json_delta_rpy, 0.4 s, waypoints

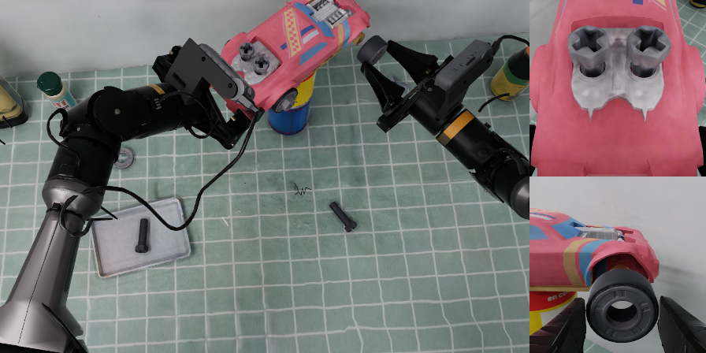R 492 -156 224, 80 60 0, 60 -80 0, 43. L 454 60 247, 44 -62 -64, -81 -58 0, 93. Camera 91 49 953, 32 -3 -95, -10 -100 0

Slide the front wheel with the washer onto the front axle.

{"right": {"position": {"x": 6.4, "y": 4.1, "z": 1.9}, "rotation": {"roll": 0.0, "pitch": 0.1, "yaw": -0.4}, "grip": 0.33}, "left": {"grip": 0.83}}
